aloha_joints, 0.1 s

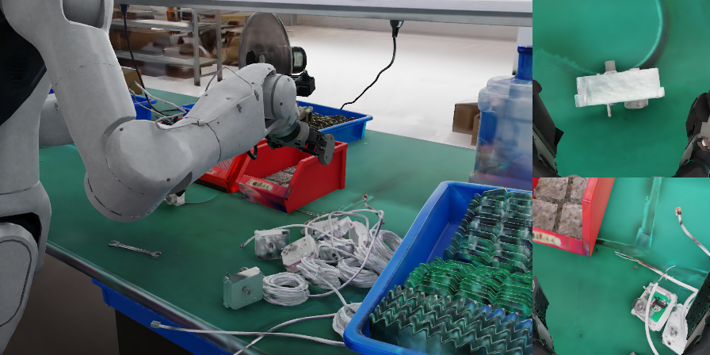R joints -97 -45 102 -117 -44 -3 49, 455 -347 176, 77 20 -60, 26 -97 0, 120. L joints 83 -92 -47 -99 96 29 -63, 375 -15 42, 57 -13 -81, -22 -98 0, 112. Camera -477 -1029 525, 72 61 -33, 64 -77 0
[1.440, -1.611, -0.822, -1.724, 1.670, 0.502, -1.107, 0.94, -1.697, -0.788, 1.776, -2.035, -0.760, -0.056, 0.850, 1.00]

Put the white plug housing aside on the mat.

[1.431, -1.620, -0.835, -1.670, 1.645, 0.496, -1.060, 0.94, -1.697, -0.788, 1.776, -2.035, -0.760, -0.056, 0.850, 1.00]
